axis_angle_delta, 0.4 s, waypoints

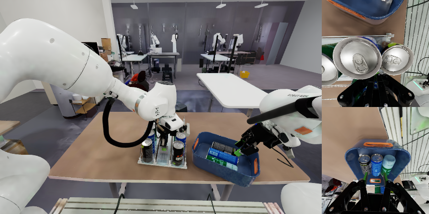R 295 -327 115, 20 38 -90, -88 47 0, 56. L 342 8 67, 0 1 -100, -99 11 0, 1. Camera -155 7 569, 88 3 -47, 3 -100 -1

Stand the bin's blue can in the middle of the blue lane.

right position: -0.4 -0.2 -2.8; rotation: 0.43 0.11 -0.90 1.3; gripper: 5.6
left position: 5.2 -0.7 0.0; rotation: -0.90 -0.43 0.00 0.3; gripper: 0.0
